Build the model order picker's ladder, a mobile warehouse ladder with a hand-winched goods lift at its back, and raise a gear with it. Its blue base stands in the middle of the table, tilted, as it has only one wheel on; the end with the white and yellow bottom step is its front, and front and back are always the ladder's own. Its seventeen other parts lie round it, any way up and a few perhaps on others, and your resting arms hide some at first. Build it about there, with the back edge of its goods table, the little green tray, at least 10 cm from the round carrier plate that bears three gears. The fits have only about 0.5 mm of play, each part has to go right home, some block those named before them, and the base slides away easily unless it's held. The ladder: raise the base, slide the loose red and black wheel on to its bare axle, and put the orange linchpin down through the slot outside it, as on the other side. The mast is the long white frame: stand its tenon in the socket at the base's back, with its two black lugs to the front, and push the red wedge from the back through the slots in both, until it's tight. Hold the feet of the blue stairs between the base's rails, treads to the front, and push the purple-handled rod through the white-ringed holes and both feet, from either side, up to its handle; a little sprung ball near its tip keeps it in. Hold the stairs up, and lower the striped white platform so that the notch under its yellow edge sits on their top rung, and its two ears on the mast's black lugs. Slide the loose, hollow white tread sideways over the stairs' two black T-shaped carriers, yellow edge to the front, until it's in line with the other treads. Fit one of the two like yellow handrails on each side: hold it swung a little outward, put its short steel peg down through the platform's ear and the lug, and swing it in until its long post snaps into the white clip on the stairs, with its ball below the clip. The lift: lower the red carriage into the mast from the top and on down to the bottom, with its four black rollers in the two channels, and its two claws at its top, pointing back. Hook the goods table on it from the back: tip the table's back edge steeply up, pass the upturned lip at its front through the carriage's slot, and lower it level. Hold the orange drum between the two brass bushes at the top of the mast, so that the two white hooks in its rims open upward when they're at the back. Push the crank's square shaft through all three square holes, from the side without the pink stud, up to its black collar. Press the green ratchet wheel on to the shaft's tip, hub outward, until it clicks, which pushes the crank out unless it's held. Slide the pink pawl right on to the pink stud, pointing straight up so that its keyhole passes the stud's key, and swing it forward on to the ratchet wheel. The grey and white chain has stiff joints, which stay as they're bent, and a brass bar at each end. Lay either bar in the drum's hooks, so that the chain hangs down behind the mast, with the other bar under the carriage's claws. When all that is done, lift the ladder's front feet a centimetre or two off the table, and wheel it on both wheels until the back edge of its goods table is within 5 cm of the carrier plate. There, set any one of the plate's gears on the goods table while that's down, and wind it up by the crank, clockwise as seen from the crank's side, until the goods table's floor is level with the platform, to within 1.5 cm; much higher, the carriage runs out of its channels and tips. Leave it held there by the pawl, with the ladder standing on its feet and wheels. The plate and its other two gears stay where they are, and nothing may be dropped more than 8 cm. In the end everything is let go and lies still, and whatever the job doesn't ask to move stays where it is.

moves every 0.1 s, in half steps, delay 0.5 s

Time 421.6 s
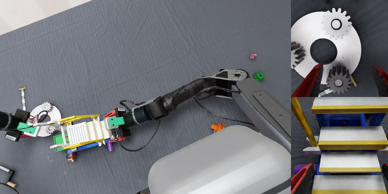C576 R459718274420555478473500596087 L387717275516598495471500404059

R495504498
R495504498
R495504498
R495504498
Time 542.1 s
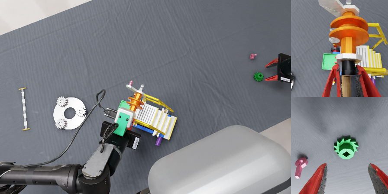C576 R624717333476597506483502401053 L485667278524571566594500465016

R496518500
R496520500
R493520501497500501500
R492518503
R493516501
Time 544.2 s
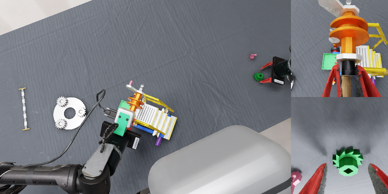C576 R623726333476597505481501402053 L485667278524571566594500465016

R496508500
R496506500500500500460
R497504501500500500460
R497502501500500500461
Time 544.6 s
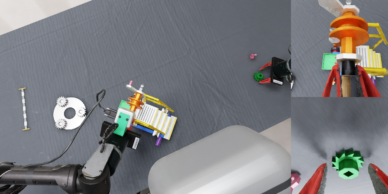C576 R623727333476597505481501402053 L485667278524571566594500465016

R497502501500500500477
R497502501500500500477
R497502501500500500477
hold
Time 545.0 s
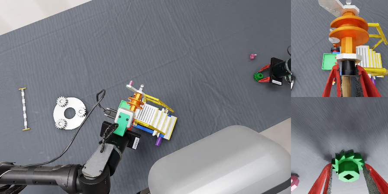C576 R622728333476597505481501402023 L485667278524571566594500465016

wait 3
R497488501
R497476501
R497468501
R497462503
R504472502
R495474502501492503490
R485472500500484504490
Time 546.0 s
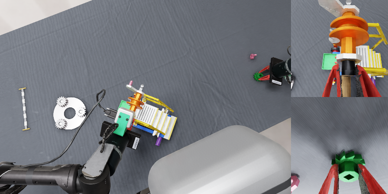C576 R622728333476597505481500402024 L485667278524571566594500465016

R479468502502482505490
R477472503504478506490
R473476501504476506490
R475478502502478505490
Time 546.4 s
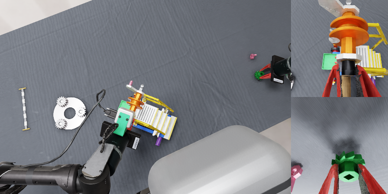C576 R621723333476597504484500401024 L485667278524571566594500465016

R471480500501476507490
R469482501503474508490
R475484502504476506490
R475482502504476506490
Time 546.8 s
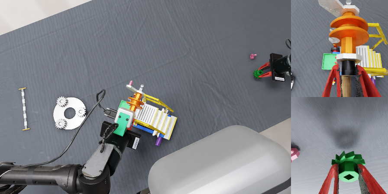C576 R618719334473596502499502400024 L485667278524571566594500465016

R473482501503474508490
R475484502503478508490
R474484504504478506490
R473484501505474509490
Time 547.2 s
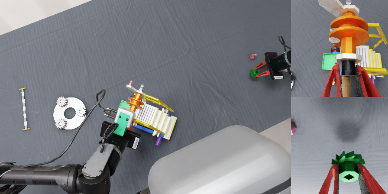C576 R612717333469595498518504402024 L485667278524571566594500465016

R475484502505478509490
R475484502503478508490
R473482501505474509490
R475484502505478509490
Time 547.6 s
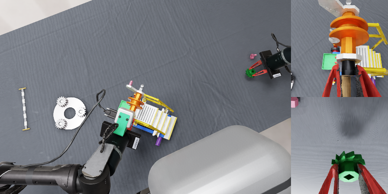C576 R607715333466594494536507407024 L485667278524571566594500465016

R476484500505478509490
R474484499505474509490
R476484500505478509490
R475484502505478509490
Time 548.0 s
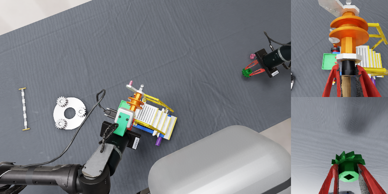C576 R602713333462592491552513416024 L485667278524571566594500465016

R475482502507474510490
R475484502505478509490
R476484500505478509490
R474484499506474511490
